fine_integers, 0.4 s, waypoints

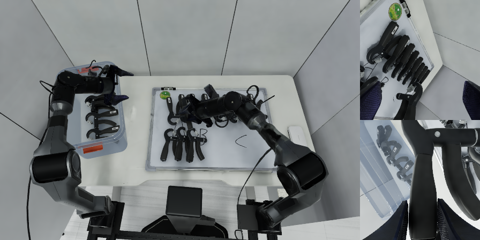R 320 5 246, 18 71 -68, -41 -58 -70, 29. L 411 226 298, 47 -63 -62, 62 -27 74, 84. Camera -89 6 961, 47 2 -88, 3 -100 -1
31999,475,24643,-22497,5864,62,2910,41108,22607,29755,19786,10549,1629,8395

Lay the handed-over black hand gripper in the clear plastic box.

37210,5129,33548,-17070,4021,1523,0,37705,15920,32419,16807,7234,1311,8400
